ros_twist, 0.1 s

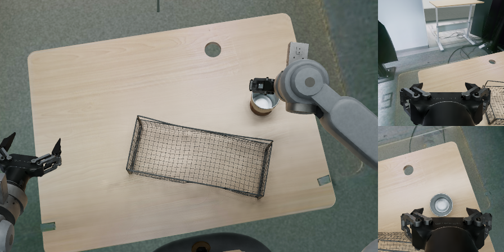R 476 -236 163, 29 -4 -96, -27 -96 -4, 102. L 425 342 271, 78 -22 -59, -29 -96 -2, 102. Camera 101 50 1347, 26 -4 -97, -17 -99 0

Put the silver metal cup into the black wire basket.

right_twist: {linear: {x: 0.023, y: 0.020, z: -0.085}, angular: {x: -0.02, y: 0.37, z: -0.28}}
right_gripper: {position: 0.102}
left_twist: {linear: {x: 0.000, y: 0.000, z: 0.000}, angular: {x: 0.00, y: 0.00, z: 0.00}}
left_gripper: {position: 0.102}
